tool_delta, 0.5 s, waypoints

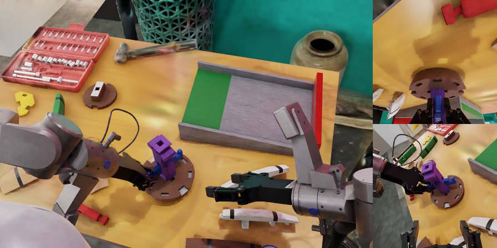R 24 598 331, -79 47 40, 61 51 61, 70. L -126 660 394, 39 86 32, -66 1 75, 18. Camera 725, -6 78 62, 100 8 0

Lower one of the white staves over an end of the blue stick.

R503503498496494489496 L501500489501501500499
